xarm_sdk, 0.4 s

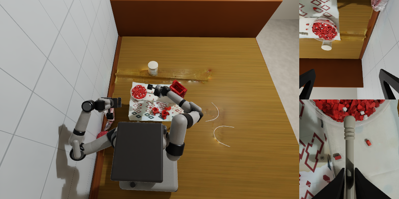R 494 -39 95, 20 36 -91, 96 -25 11, 14. L 281 258 352, 55 0 -83, -1 100 -1, 90. Camera -194 -30 1315, 46 3 -89, 3 -100 -2
right.set_servo_cartesian([493.9, -38.8, 94.7, 172.9, -23.6, 78.4])
right.set_gripper_position(132)
left.set_servo_cartesian([280.9, 257.5, 351.8, -179.5, 33.6, -179.3])
left.set_gripper_position(846)

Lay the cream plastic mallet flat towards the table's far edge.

right.set_servo_cartesian([591.6, -65.1, 70.8, 168.0, -24.9, 63.8])
right.set_gripper_position(0)
left.set_gripper_position(844)
